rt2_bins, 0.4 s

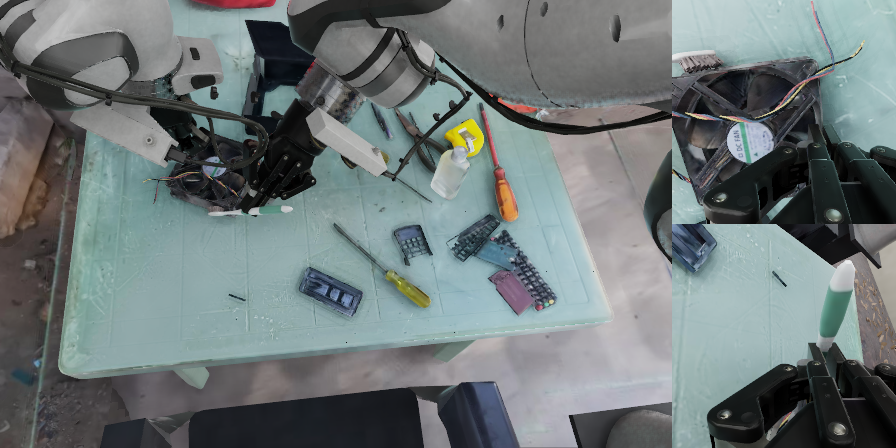R 409 56 80, -53 62 -57, 4 69 72, 11. L 534 165 41, 0 1 -100, 55 84 1, 7. Camera 80 14 704, 42 -11 -90, -12 -99 7

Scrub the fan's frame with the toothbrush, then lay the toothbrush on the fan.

0 120 132 151 128 127 128 255 128 129 130 128 128 128 174
